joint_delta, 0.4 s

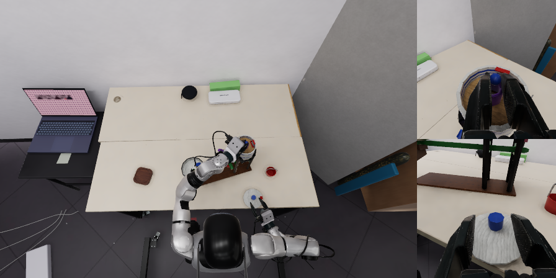R joints 0 -80 75 -9 21 -62 -43, 185 -183 57, 91 40 -12, 41 -91 7, 44. L joints -94 17 -30 20 -72 54 16, 393 -117 300, 64 -72 -26, -75 -66 0, 13. Camera 20 39 1116, 44 0 -90, -2 -100 -1

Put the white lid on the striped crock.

R509502512524516485511501 L500500500499500501500487
